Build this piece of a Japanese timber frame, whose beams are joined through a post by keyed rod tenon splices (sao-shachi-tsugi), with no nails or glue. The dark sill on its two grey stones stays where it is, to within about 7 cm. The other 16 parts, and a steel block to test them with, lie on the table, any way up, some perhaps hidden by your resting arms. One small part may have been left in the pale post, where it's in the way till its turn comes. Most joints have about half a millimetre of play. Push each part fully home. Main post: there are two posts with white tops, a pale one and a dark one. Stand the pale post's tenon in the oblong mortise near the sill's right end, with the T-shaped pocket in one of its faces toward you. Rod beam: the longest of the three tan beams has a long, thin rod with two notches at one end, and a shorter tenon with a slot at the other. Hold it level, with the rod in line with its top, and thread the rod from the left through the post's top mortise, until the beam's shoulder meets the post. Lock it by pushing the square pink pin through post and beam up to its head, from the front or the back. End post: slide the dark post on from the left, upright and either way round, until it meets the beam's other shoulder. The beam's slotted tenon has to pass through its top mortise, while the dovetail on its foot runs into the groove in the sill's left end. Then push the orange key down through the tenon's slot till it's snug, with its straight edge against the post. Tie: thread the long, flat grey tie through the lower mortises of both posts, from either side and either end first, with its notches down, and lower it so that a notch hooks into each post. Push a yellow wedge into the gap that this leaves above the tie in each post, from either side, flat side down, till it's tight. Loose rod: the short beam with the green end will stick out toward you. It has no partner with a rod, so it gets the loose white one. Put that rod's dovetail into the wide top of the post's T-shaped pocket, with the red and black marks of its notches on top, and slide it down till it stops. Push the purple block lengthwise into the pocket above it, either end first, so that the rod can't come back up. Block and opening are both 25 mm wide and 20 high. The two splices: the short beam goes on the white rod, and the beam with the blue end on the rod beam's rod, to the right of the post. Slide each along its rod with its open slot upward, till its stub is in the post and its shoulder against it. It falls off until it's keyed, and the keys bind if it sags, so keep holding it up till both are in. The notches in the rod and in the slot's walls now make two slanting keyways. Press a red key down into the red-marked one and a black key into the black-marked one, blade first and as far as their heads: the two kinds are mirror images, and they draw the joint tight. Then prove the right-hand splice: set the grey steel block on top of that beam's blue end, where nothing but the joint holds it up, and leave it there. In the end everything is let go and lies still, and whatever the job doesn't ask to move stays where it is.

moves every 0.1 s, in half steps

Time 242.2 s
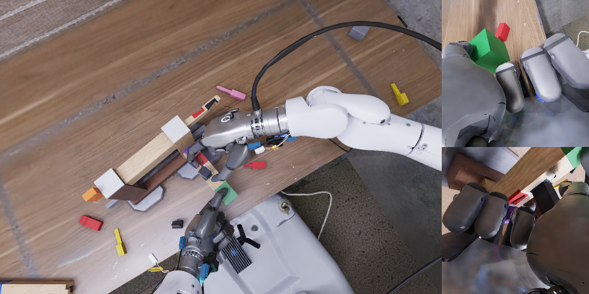C578 R491661271462564433576481438042e621611255 L502670259566504575502600493038e458623128

hold
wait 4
R511486512
R521472524
R531456539502504500500
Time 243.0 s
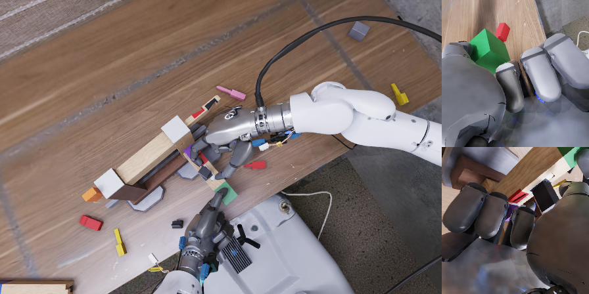C578 R494659273462563433576480438042e623610255 L502670259566504575502600493038e458623128

R530442545502506502500
R532424544503516505500
R532414544504526509500
R517422523505532513500
